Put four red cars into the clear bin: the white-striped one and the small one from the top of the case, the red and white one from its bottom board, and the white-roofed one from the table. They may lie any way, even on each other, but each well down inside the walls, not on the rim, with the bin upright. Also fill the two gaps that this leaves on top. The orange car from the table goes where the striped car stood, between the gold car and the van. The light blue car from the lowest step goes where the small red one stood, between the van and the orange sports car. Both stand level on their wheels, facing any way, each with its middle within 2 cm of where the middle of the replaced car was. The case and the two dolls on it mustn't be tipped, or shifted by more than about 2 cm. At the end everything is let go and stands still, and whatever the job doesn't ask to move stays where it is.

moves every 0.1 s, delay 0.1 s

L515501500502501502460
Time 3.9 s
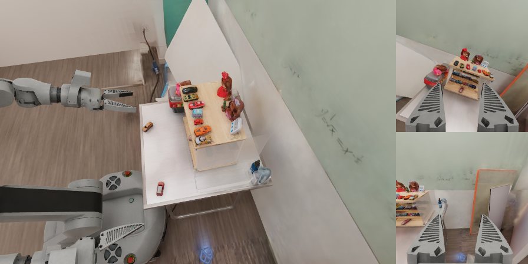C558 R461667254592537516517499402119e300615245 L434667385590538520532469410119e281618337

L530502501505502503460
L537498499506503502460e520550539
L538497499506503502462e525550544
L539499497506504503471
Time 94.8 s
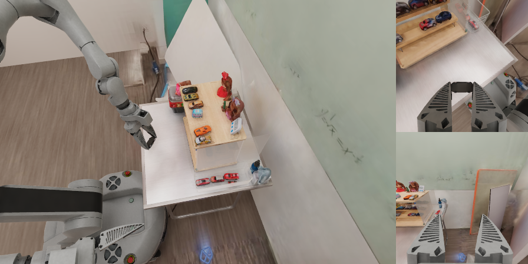C558 R461667254592537516517499402119e300615245 L442730372534591478458494410064e375587431

L506500498490503483490
L506501499490503483490
L511498501491504482490
L517494501491504481490
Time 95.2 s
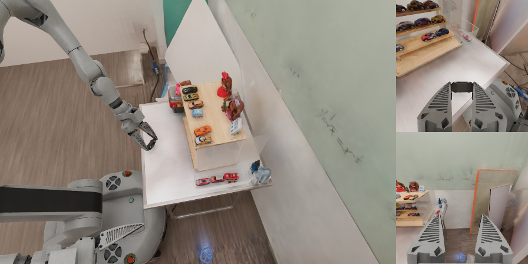C558 R461667254592537516517499402119e300615245 L445730371553577464451493413064e366592432

L509499499491504482490
L504502496491505483490
L502503494490506483490
L503503493490507483490e532553479
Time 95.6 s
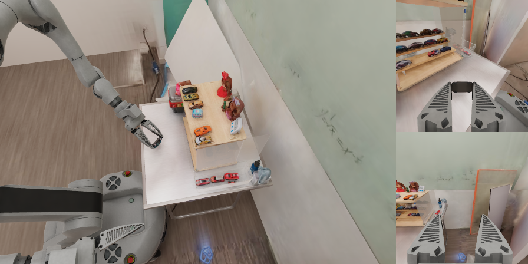C558 R461667254592537516517499402119e300615245 L450728372568556453445496417064e372604428

L501505492490507483490e526563471
L501509489491506484490
L497515488492506485490
L491522487495505492490
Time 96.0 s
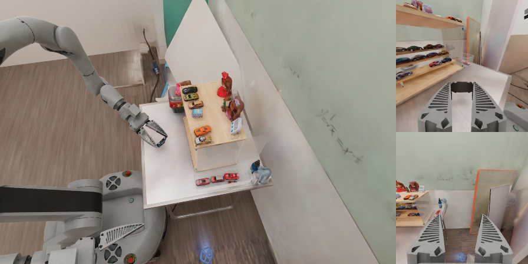C558 R461667254592537516517499402119e300615245 L455730373576532443440500420064e379626417

L486526485498504498490
L491523490e487526480
L494520493e486524480
L487521496
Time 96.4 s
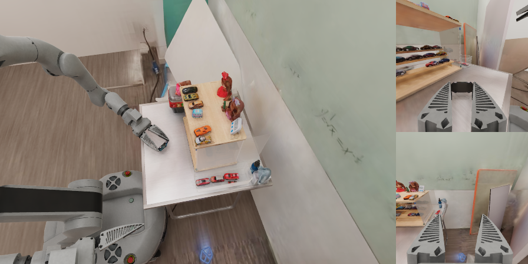C558 R461667254592537516517499402119e300615245 L454737371575529441438501422064e376641406

L489512494
L496503497500500501520
L497502498500500501520
L497502498500501501515
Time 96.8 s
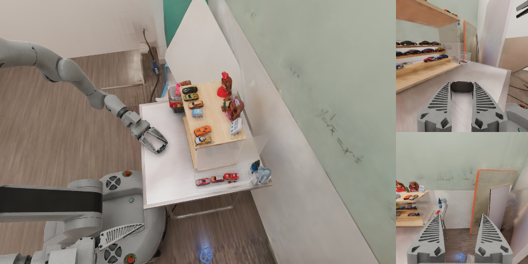C558 R461667254592537516517499402119e300615245 L452740370575530441438500421080e374644404

L498501499
L500500500
hold
hold
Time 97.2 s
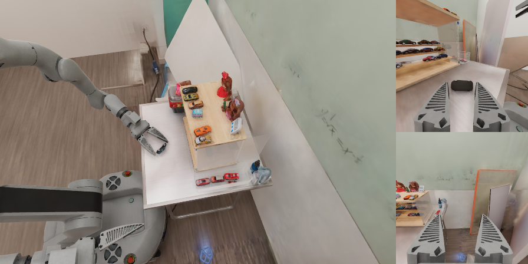C558 R461667254592537516517499402119e300615245 L452740370575530441438500422081e375642406

L497487500
L495473501
L501462508
L503460509
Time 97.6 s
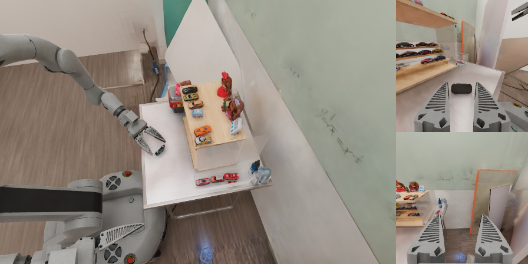C558 R461667254592537516517499402119e300615245 L449732369574531440437499423081e375635413

L504475507e491475521
L505489506e492491509
L496502502
L496502499
